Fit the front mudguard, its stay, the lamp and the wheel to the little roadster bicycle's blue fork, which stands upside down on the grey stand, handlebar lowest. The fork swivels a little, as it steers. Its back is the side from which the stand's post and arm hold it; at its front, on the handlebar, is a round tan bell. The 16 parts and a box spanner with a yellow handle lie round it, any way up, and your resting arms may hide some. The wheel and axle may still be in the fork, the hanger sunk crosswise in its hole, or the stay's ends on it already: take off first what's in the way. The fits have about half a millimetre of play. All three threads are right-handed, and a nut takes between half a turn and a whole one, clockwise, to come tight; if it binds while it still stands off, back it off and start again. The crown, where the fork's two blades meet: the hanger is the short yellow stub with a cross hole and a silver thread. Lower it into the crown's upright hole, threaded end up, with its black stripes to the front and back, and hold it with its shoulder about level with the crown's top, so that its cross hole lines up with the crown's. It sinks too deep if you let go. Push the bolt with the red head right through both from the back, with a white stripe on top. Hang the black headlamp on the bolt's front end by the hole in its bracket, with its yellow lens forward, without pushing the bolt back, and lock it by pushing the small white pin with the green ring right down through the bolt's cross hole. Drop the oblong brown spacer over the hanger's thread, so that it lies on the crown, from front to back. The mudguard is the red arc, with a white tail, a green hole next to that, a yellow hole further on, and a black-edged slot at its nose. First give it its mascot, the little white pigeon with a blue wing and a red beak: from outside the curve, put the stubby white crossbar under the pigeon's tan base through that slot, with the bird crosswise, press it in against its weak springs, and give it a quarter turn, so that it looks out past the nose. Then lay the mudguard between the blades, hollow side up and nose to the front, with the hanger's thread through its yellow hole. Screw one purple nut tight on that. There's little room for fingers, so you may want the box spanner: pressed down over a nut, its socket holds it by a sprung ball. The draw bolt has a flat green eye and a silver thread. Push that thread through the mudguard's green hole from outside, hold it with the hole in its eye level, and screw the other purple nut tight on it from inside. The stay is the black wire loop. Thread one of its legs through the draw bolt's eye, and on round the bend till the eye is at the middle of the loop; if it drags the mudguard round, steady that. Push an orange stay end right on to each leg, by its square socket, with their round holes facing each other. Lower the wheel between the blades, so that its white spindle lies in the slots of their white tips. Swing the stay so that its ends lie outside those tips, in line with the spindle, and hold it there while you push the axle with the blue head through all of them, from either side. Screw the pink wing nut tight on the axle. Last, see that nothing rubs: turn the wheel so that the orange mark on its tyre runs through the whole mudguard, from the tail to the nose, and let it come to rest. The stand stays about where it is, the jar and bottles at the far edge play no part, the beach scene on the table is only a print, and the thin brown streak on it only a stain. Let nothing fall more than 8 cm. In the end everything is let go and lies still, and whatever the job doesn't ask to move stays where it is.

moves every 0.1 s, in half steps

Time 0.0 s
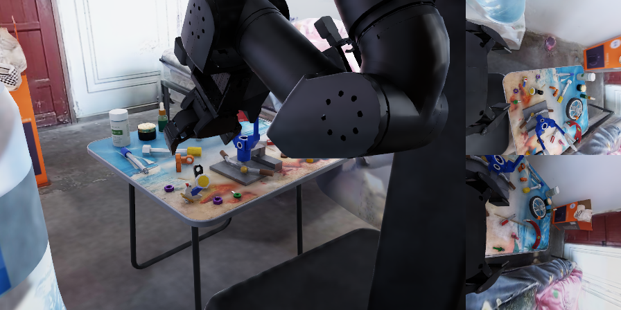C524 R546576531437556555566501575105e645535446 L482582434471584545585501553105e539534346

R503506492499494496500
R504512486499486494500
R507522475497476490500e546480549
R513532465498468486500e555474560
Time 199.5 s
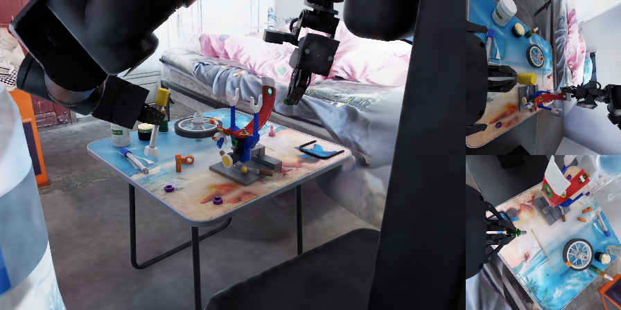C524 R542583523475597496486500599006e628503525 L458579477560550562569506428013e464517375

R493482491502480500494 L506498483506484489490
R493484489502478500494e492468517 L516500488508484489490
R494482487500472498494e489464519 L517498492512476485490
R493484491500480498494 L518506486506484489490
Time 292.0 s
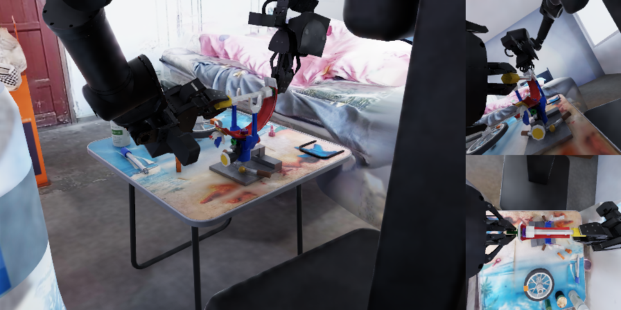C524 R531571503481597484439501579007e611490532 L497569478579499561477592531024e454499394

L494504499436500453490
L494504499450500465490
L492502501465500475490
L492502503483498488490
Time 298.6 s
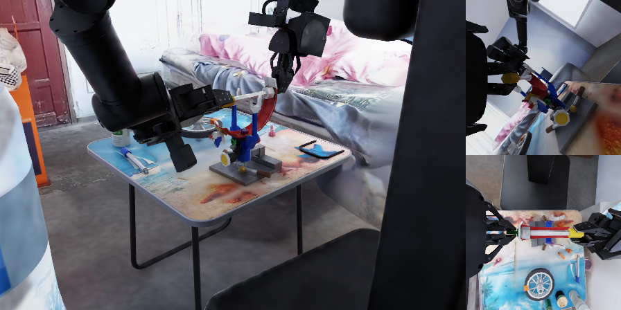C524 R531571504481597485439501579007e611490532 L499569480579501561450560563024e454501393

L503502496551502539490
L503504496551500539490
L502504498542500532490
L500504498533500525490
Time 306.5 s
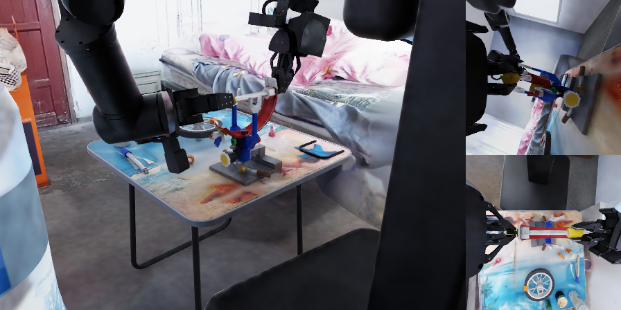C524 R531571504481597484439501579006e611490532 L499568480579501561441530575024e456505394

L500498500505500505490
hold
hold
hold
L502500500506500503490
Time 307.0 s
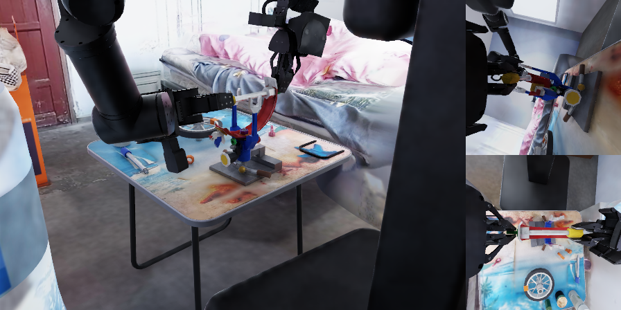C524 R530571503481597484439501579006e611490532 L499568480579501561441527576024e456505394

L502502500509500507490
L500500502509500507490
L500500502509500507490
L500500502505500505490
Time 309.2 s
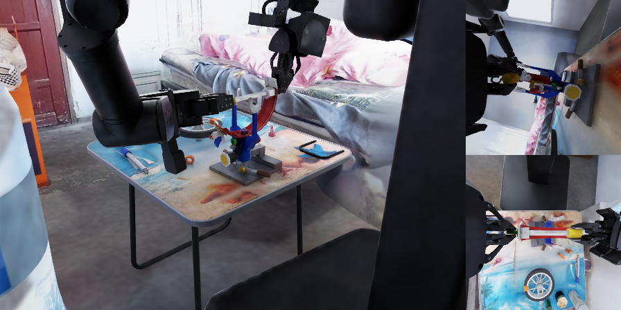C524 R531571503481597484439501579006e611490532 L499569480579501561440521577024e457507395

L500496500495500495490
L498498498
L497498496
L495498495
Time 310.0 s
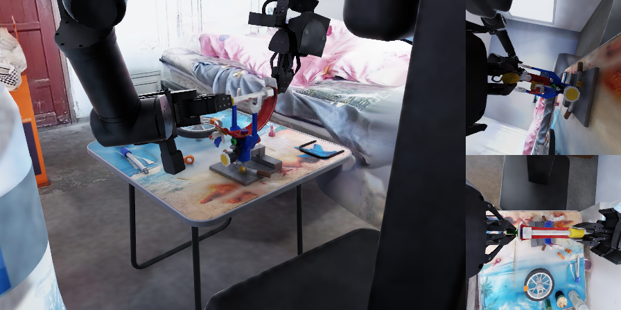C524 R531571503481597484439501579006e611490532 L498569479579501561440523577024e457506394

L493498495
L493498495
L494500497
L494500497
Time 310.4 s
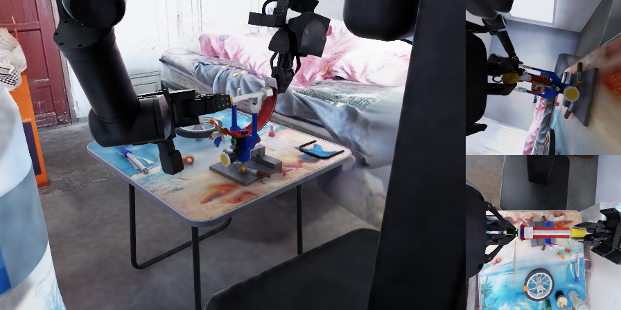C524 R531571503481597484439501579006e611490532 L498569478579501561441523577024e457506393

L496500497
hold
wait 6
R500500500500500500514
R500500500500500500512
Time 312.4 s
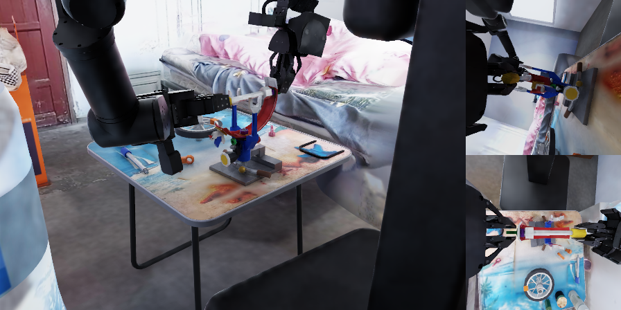C524 R530571503481597484439501579017e611490533 L497568478579501561441523577024e456506393

R502494500 L480498485
R502494502 L480500487
R501494504 L481492491502496500490
R501496504 L483482492502494500490
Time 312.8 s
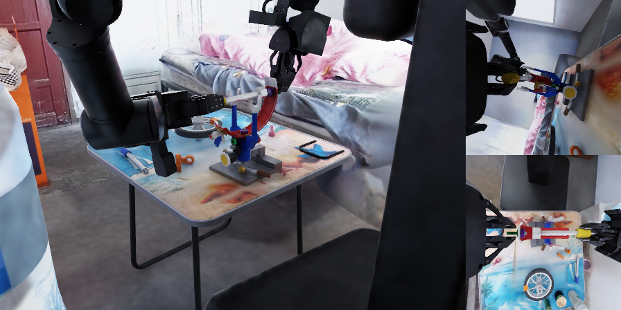C524 R531570503481597484439501579017e611490533 L494568475578501562440523576024e456505390

R501494504 L481476489500492500490
R501494504 L483474490500494498490
R502494502 L485478490500496498490
R504494503 L485478490500496498490
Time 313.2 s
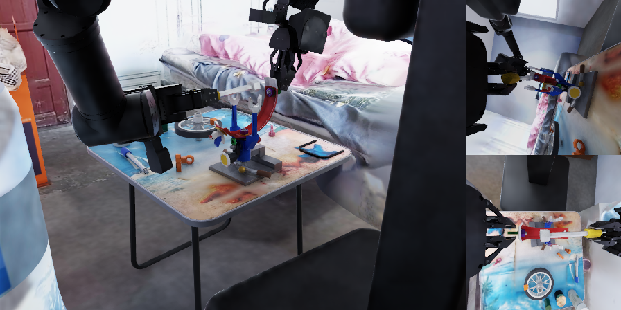C524 R531569503481597484439501579017e611489533 L490563472576500565437524573024e454501385

R503494504e497484504 L483478492500494498490
R501494504e497482504 L483478490500490498490
R501494508 L485478490499486496490
R501494506 L487476488499486494490
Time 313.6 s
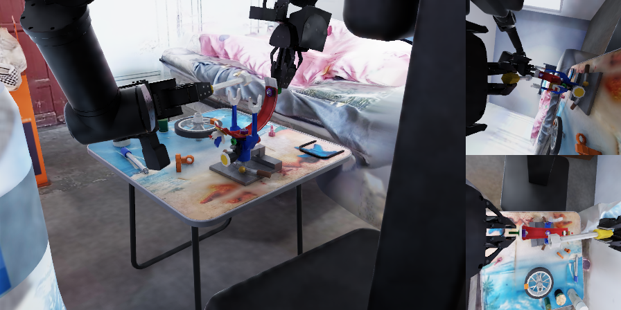C524 R531567504481597484439501579017e611487533 L487559470570498571431526568024e453498380

R503494504 L487476488499486494490
R504494503 L489482490499488496490
R503490504 L491484489497480492490
R505484505 L490482487496472487490
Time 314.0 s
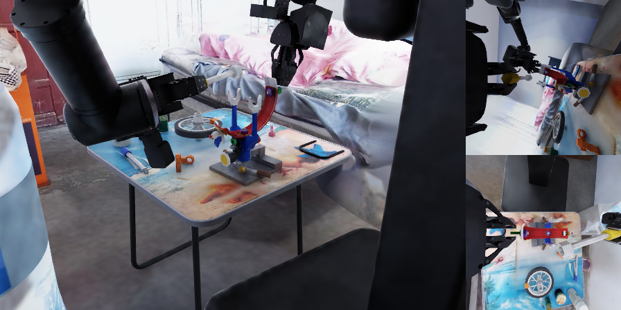C524 R531566504481597484439501579017e612486533 L484556469562497579426530560024e453496374

R509486511502500498500 L494486481494468485490
R512490516 L498490484492468485490
R518500519504500497500 L504494486492468485490
R520508519505500495500 L504496488494468485490e505498480
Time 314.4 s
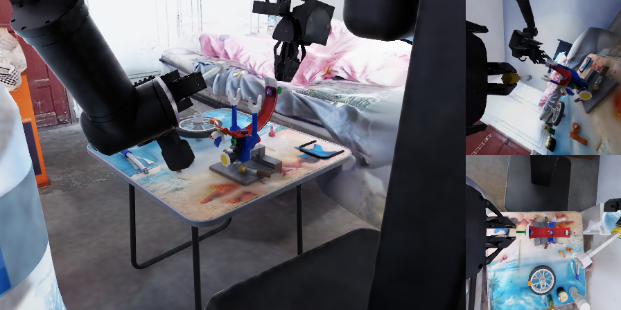C524 R533564506482597486439500579017e614484534 L482554466540496592417541538024e454494365

R520514517505500495500 L506498487494470483490e504502486
R520516519505500495500 L504500486492470483490
R520518519e506486501 L502500486490468483490
R518518517503500496500e506488501 L504500486490468485490
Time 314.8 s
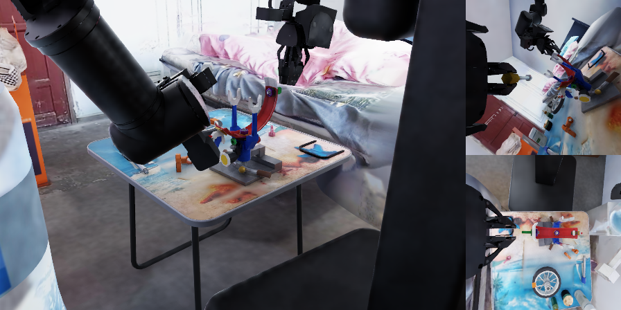C524 R537568509485598488438500578017e615483534 L481554463514499599416553512024e456495362

R517518521 L506498487488470482490
R516520516503500496500 L506498487488472482490
R516522514503500496500 L504498488486472482490
R516522514503500496500 L504500488486472482490
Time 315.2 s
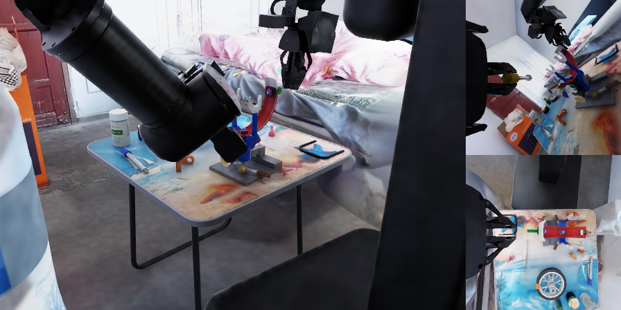C524 R539571512487599490438500578017e616482534 L481554461495507600422562491024e457496359

R516524514503500496500 L504496488487472480490
R517524512503500496500 L504498488485474480490
R517526510503500496500 L503494490485476480490
R517526510503500494500 L503494490485476480490
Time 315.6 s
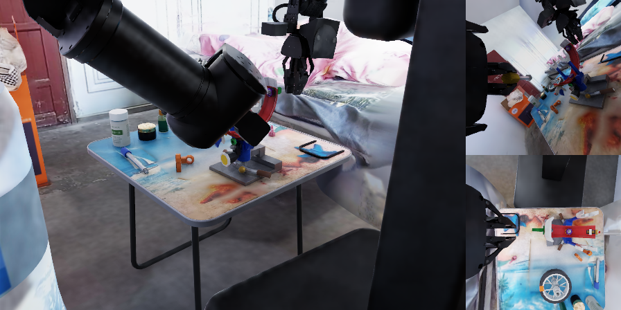C524 R542575515489599492437499578017e616483534 L480555457475523594437570466024e458496357

R517526512 L503494490485476480490
R515526510 L503496490483476479490
R517526510501500496500 L503494490483478479490
R519526511503500494500 L505492493483480479490
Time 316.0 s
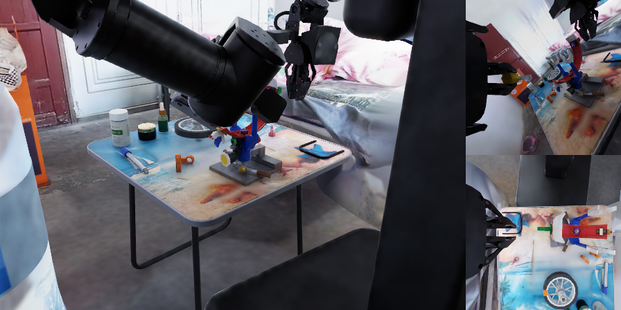C524 R544579516491599493437500578017e617484534 L480556455465538586453572449024e458496357

R515526512 L501496490479480479490
R515526510503500496500 L501494492479480479490
R517526510 L501490494481482479490
R515526510503500496500 L503490494481484479490
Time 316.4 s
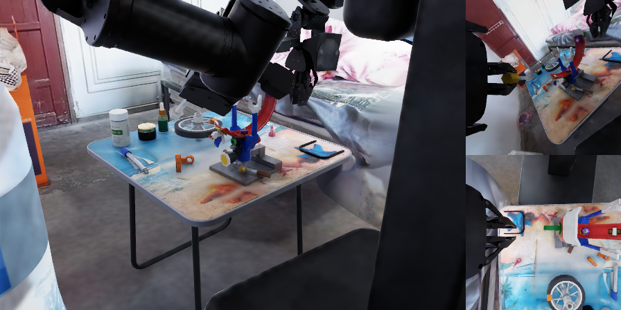C524 R546584519493600495437500578017e616485533 L480557451461560570475566429024e457495358

R515526512 L501492494479484479490
R515526510503500496500 L501492494477486479490
R515526510 L501490496477488479490
R513526508503500496500 L499488496478488481490
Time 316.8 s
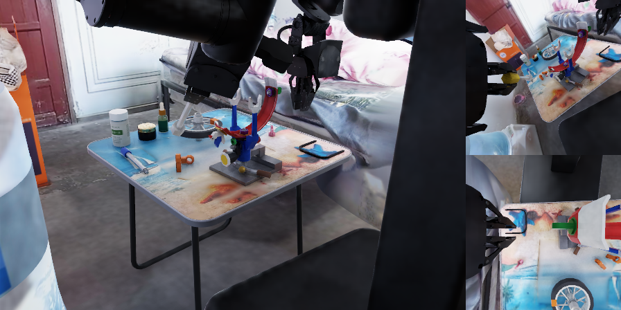C524 R549588521495600496437499578017e616486533 L481557448465578552494553416024e455492360

R513528508 L499488496476490481490
R513528508 L501492496477490479490
R515528510501500496500 L496490497479490479490
R513528510 L496494497476492481490
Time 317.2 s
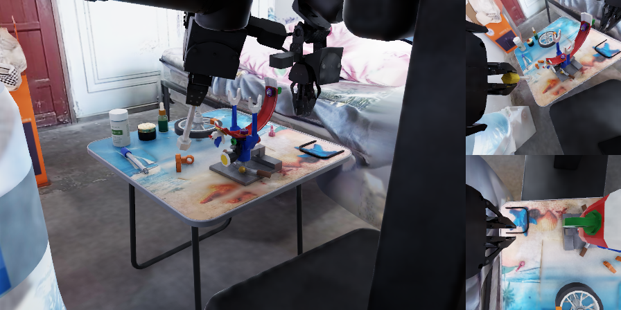C524 R550593523496600497437499577017e616488533 L482558444477592533508535407024e453488363

R511528508503500496500 L494498497476492481490
R513528506 L494504499476492481490
R511524506 L492514501480492483490
R511520506500498498500 L491518505485494488490
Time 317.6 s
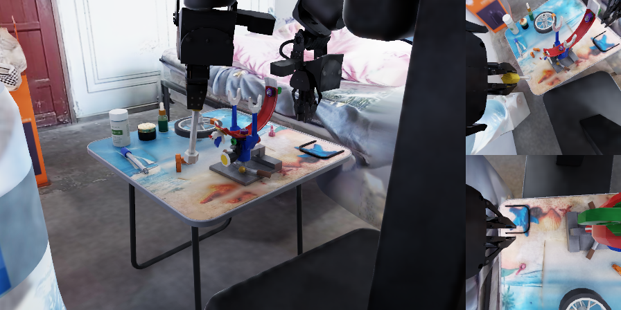C524 R552598524497600498437499577017e615490532 L482561443489598515517517403024e452486365

R509518505 L494524501485496490490
R508514501 L496520501489498492490
R506512501500500498500 L494520501495498495490
R504510501 L496524501497498496490
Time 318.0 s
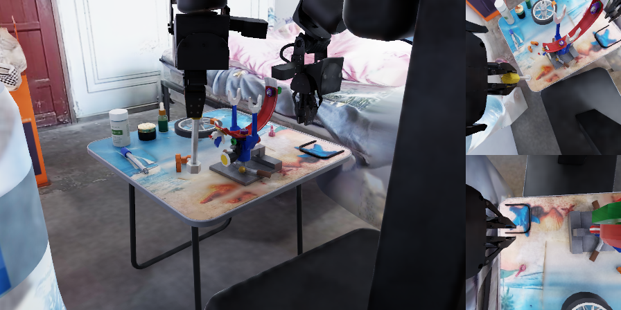C524 R553600525498600499436500577017e615491532 L482566442494599508520509402024e451486368

R506510503 L498530502495498495490
R506510503502500498500 L497530504494500497490
R506510503 L498530502494500497490
R506510501e503512496 L498530500494500497490
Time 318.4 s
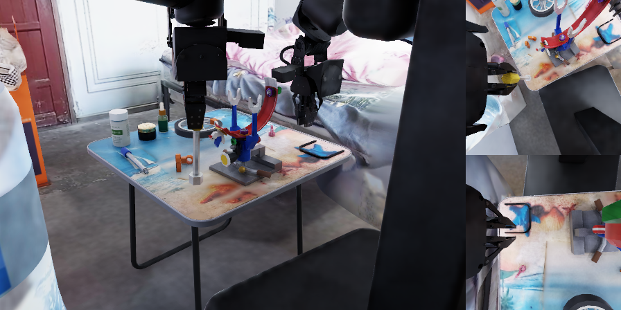C524 R553601525498600500436499577017e615491532 L482572442497600504520505402024e451488370

R506510503e504512497 L498528500494500497490
R506508501 L498518502
R506508503 L498518502
R505508505 L498520502498500498490
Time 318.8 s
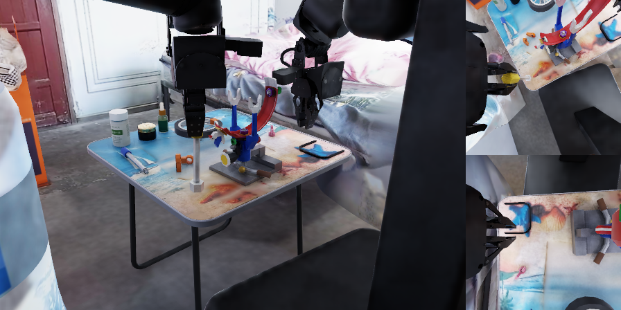C524 R553602525498600500436499577017e615493531 L482576442499600502520503402024e451490371

R505508505 L498520498
R506508503 L496516501
R508510501500500498500 L498516502
R506510501 L500516502498500500490
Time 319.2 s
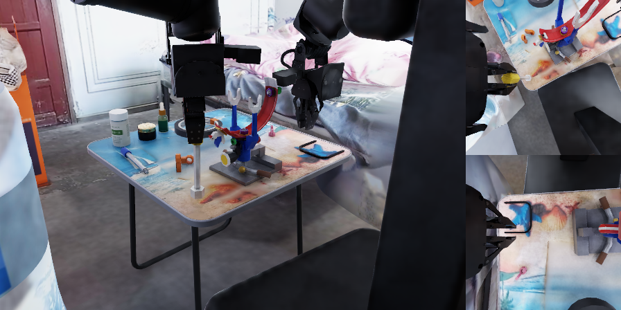C524 R554603526499600500436499577017e615493531 L482579442499600502520502402024e452491372

R504508501 L500514500
R504506501 L498512502
R506506501 L498512500498500498490
R506508503 L498510500
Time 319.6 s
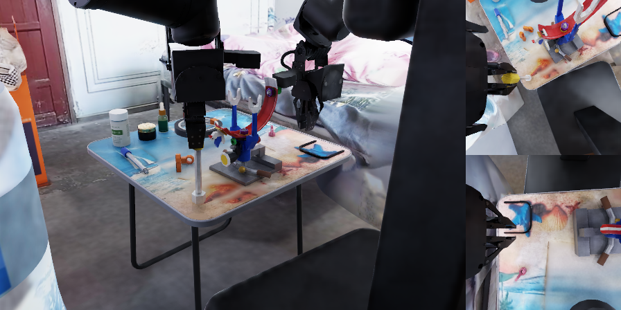C524 R554604526499600500436499577017e615493531 L482582442501600500520500402024e452492373

R506510503502500498500 L498506502
R508512503 L497506504
R508514501 L497506504
R508516497 L498506502
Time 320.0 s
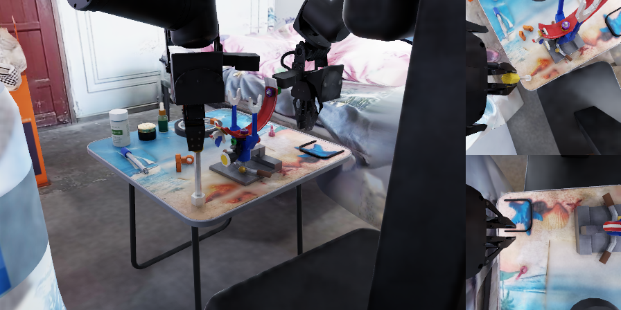C524 R554605527498600501436498577017e615494531 L482583442501600500521500402024e452492373

R510516497 L500506502
R513518496 L500506502
R515520494 L498506502
R517520492501500494500 L498504500
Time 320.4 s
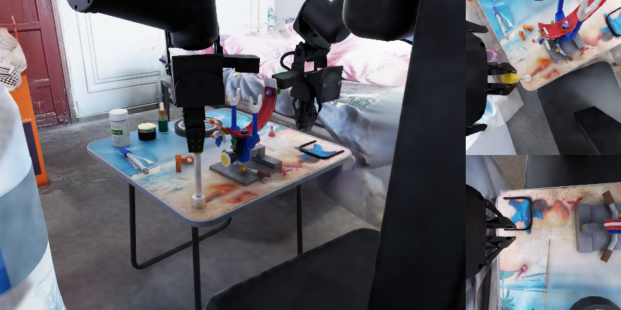C524 R554606528498600501436498577017e615494531 L482584442501600500521500402024e452492373

R517522492501500494500 L498504500
R515518492 Le497494508
R506508503 Le497494508
R504504503 L496500503
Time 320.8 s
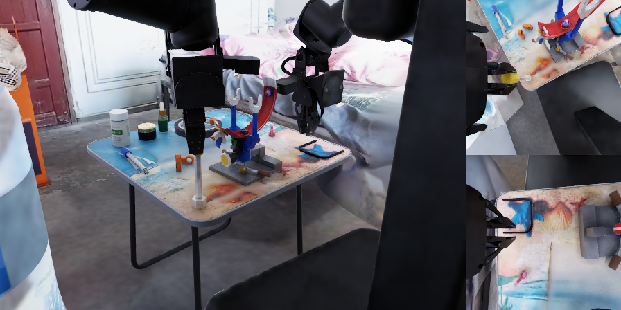C524 R555608527500600501436499577017e614495531 L482584442501600500521500402024e452492374

R504504501 L497500504
R502504500
R502502500
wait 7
L500500500500500500518
L500500500500500500518
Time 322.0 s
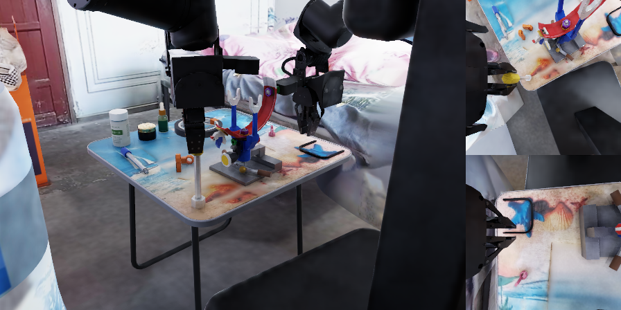C524 R555608527500600501436499577017e614495531 L481584442501600500520500402024e451492374

L500500500500500500516
L500500500500500500505
hold
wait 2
L500480500
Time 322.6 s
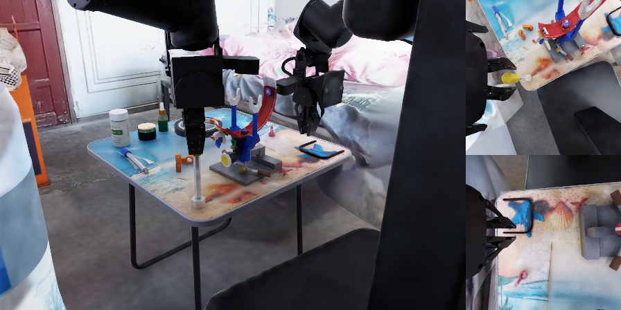C524 R556608527500600501436499577017e614495531 L481584442501600500521500402040e451491374

L500460500
L500448502
L502448502
L502468502
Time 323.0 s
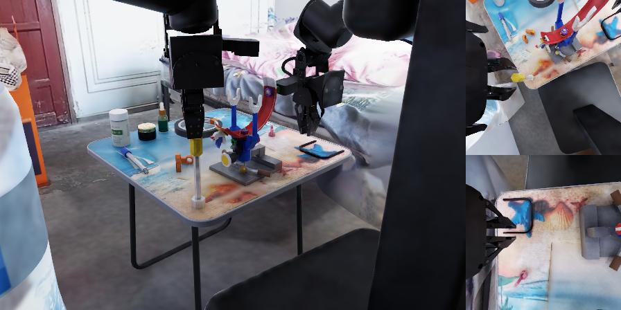C524 R556608527500600501436499577017e614495531 L481575442500600500520500402040e451488372

L502488502
hold
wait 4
R500506500
R500512500
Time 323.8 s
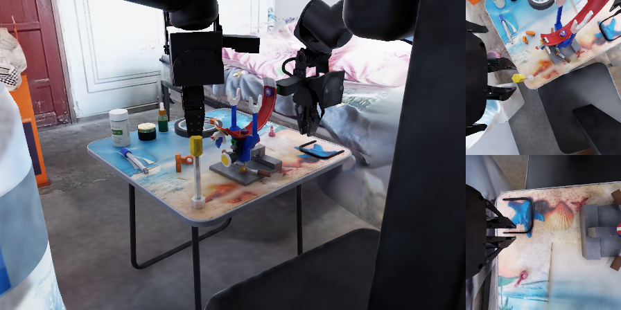C524 R556609527500600501436499577017e614496531 L481574442501600500520500402040e451488372

R500516500
R500516498
R500512498
R498512498
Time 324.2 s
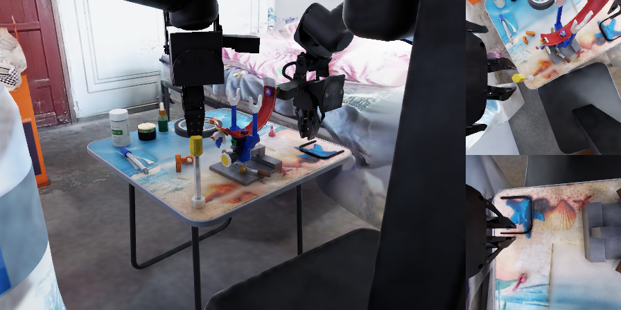C524 R556612527500600501436499577017e613497530 L481574442501600500520500402040e451488372

R496514499
R498516500
R498516500
R498512500
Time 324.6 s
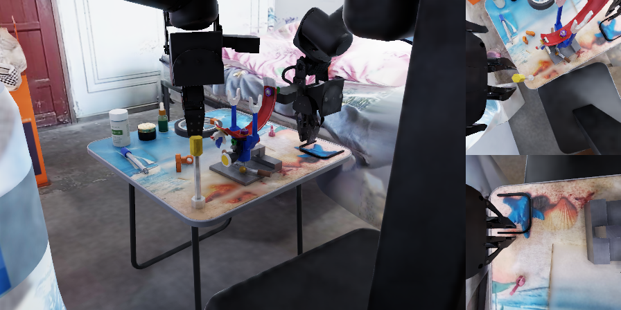C524 R556615528500600501436499577017e612499529 L481574442501600500520500402040e451488372

R498512498
R498514498
R498510498
R498504500
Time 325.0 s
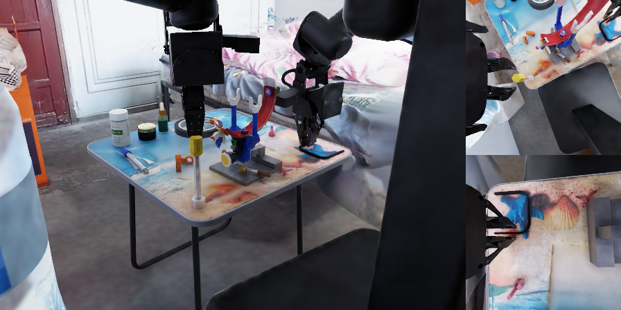C524 R556617527500600501436499577017e612500529 L481574442501600500520500402040e451488372

R498502500
hold
R498502498
R498504500
R498504500
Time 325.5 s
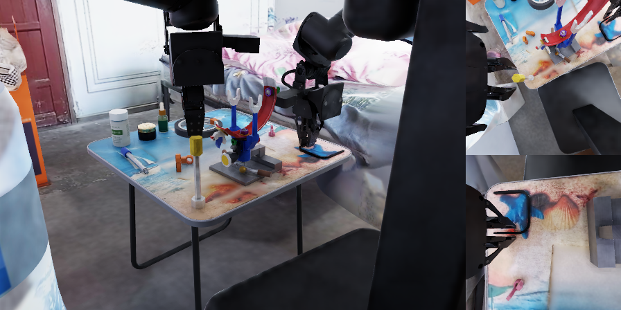C524 R556617528500600501436499577017e612500529 L481574442501600500520500402040e451488372

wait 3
R500498500
R500496500
hold
hold
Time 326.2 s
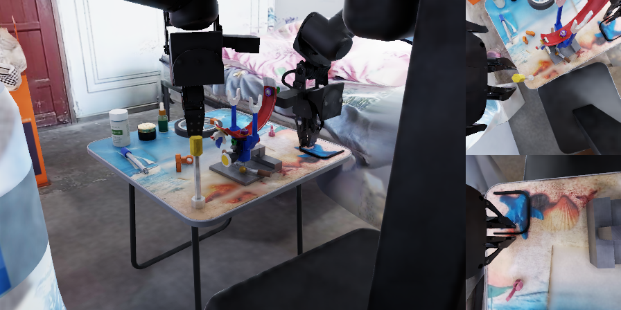C524 R556617527500600501436499577017e612500529 L481574442501600500520500402040e451488372

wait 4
R500498500
R500498500500500500483
R500500500500500500483
R500500500500500500490
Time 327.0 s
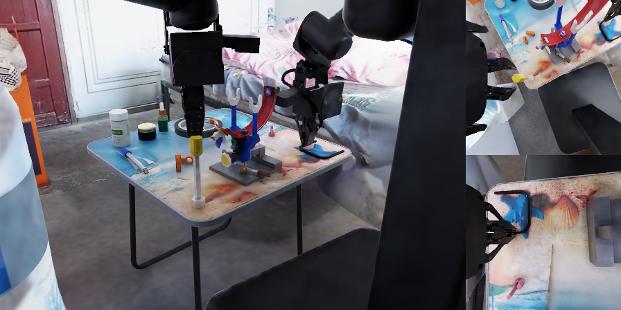C524 R556617528500600501436499577004e612500529 L481574442501600500520500402040e451488372

hold
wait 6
R500500500500500500514
R500500500500500500506
hold
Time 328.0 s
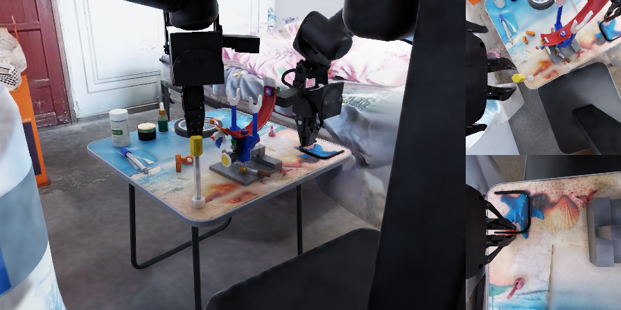C524 R556617528500600501436499577011e612500529 L481574442501600500520500402040e451488372

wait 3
R500502500
R500504500
R500504500
R501504496
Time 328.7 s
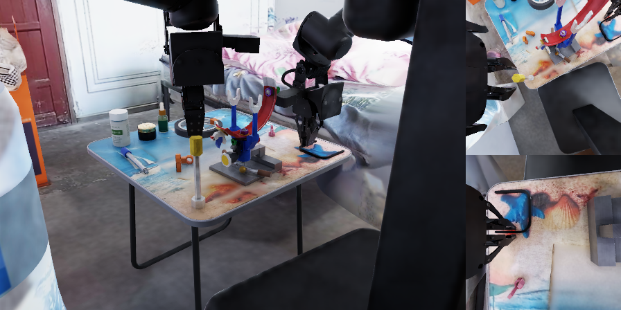C524 R556617528500600501436499577011e612500529 L481574442501600500520500402040e451488372

R501502496500500500489
R499502496500500500489
R499502496500500500495
R499502496
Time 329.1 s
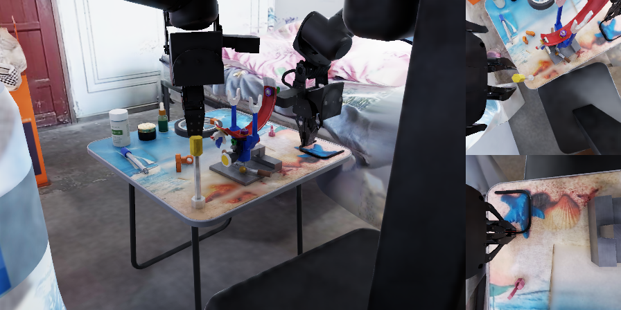C524 R556617528500600502436499577005e612500529 L481574442501600500520500402040e451488372

R499502496
R499502496
R499502496
R498502498
R498502498
R499502496
R499502496
R498502498
R498502498
R499502496
R499490496 L503492506500498500512
R499478496 L509486511500498498512
R495456495501494510496 L515476522503496494508
